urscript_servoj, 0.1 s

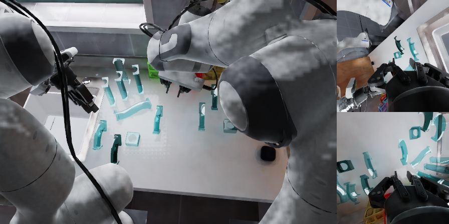R joints 36 15 -7 -126 24 141 20, 475 78 325, -7 24 -97, 20 96 22, 39. L joints 38 12 -8 -126 -17 98 64, 359 344 358, -38 -56 -74, 32 67 -67, 55. Camera -106 -12 1117, 53 11 -84, 10 -99 -6
servoj([0.6221, 0.2580, -0.1162, -2.1997, 0.4236, 2.4608, 0.3490]) # right
rq_move(143) # right
servoj([0.6566, 0.2024, -0.1371, -2.2050, -0.2988, 1.7084, 1.1158]) # left
rq_move(96) # left

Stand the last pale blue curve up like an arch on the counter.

servoj([0.6308, 0.2553, -0.1207, -2.2014, 0.4241, 2.4630, 0.3487]) # right
rq_move(95) # left
